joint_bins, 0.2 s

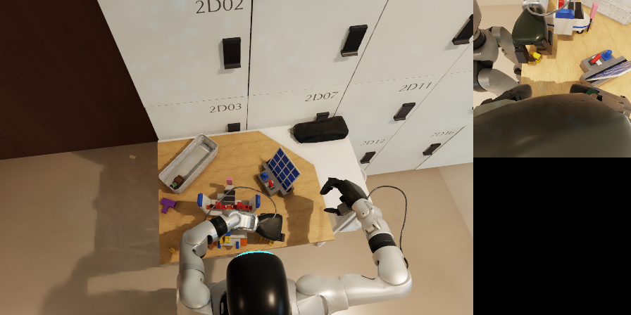R joints -43 -101 67 1 49 -4 8, 284 -256 195, 0 76 -65, 100 0 0, 45, tips -31 55 132, -31 108 127, -56 43 54. L joints -61 13 -80 31 59 -34 17, 235 -86 40, 16 -6 -98, -44 -90 -1, 23, tips 7 69 129, 3 97 131, 43 42 58. Camera -32 39 1115, 47 -3 -88, -7 -100 0

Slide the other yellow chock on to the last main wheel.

128 128 128 128 128 128 128 133 128 128 128 128 128 128 128 128 128 128 128 127 128 127 129 128 84 128 127 128 128 129 128 128 128 128
